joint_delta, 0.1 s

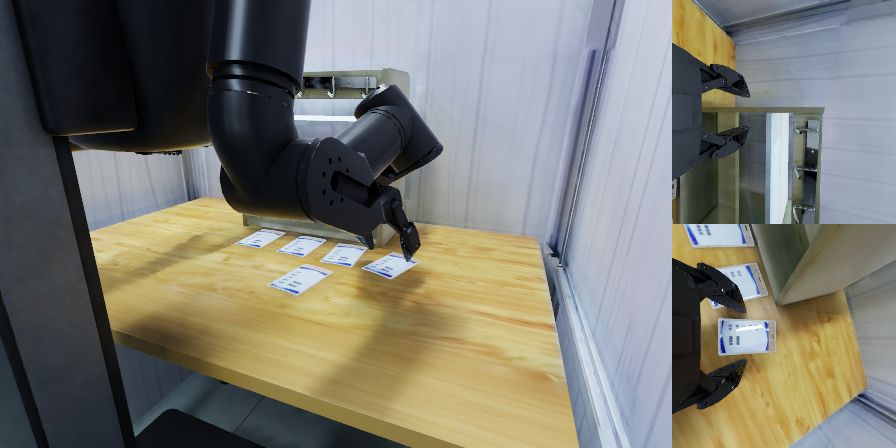R joints 15 -2 -13 -128 -60 80 -56, 326 -262 22, 38 -13 -91, -32 -95 0, 87. L joints 41 16 -13 -141 5 9 21, 387 176 246, 99 -2 -12, -2 -100 1, 55. Camera -373 -448 329, 87 39 -31, 41 -91 0

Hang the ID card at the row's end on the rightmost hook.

R511453528518454446473501 L500500500500500500500499
